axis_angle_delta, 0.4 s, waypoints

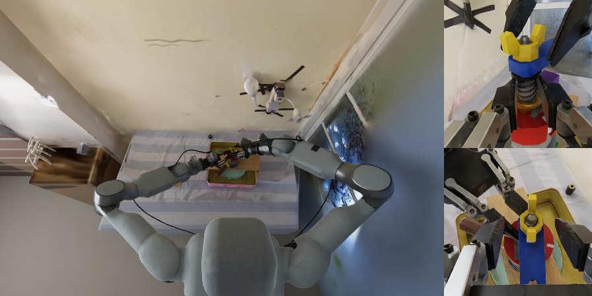R 519 -22 250, 26 66 -70, 93 -36 0, 53. L 520 -16 213, 42 -89 -17, -90 -43 0, 20. Camera 36 25 1293, 43 1 -90, 0 -100 -1

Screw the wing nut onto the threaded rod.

right rotation: -0.21 0.14 0.97 0.2; gripper: 0.8
left rotation: 0.00 -0.10 1.00 0.2; gripper: 0.4
